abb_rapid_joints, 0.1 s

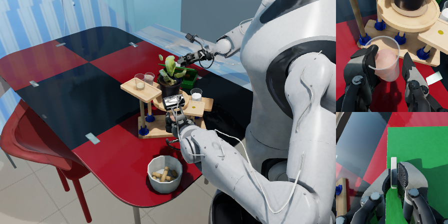R joints 27 29 -59 -100 11 -17 -12, 340 -533 126, 94 1 -35, -20 -80 -57, 9. L joints 53 -32 -24 -119 39 -10 -7, 336 17 194, 34 -87 -35, -92 -39 8, 30. Camera 308 780 851, 5 -77 -63, -100 -7 0
T_ROB_R: MoveAbsJ [26.7,29.2,-58.6,-99.7,10.8,-16.7,-12.4], vmax, fine, tool0;
T_ROB_R: g_MoveTo 8.6;
T_ROB_L: MoveAbsJ [52.6,-32.4,-23.5,-118.7,39.1,-9.8,-7.1], vmax, fine, tool0;
T_ROB_L: g_MoveTo 30.2;

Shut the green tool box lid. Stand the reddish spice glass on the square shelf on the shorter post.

T_ROB_R: MoveAbsJ [28.3,26.0,-64.2,-103.1,3.0,-7.3,-18.8], vmax, fine, tool0;
T_ROB_R: g_MoveTo 0.0;
T_ROB_L: MoveAbsJ [53.0,-37.2,-21.0,-125.5,42.7,-3.8,-12.6], vmax, fine, tool0;
T_ROB_L: g_MoveTo 24.3;
